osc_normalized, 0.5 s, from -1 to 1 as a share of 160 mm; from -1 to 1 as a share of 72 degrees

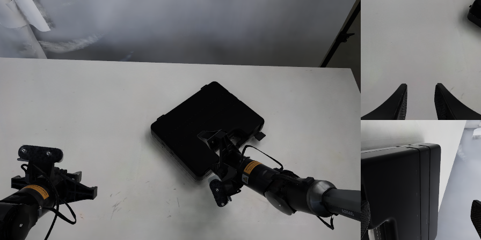R 336 -38 113, 64 58 -50, 38 33 86, 99. L 249 271 162, 65 -8 -76, -13 -99 0, 24. Camera 7 30 747, 56 1 -83, 1 -100 0

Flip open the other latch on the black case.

[-0.097, -0.089, -0.150, 0.000, -0.002, 0.002, -1.00, 0.000, 0.000, 0.000, 0.000, 0.000, 0.000, 0.51]
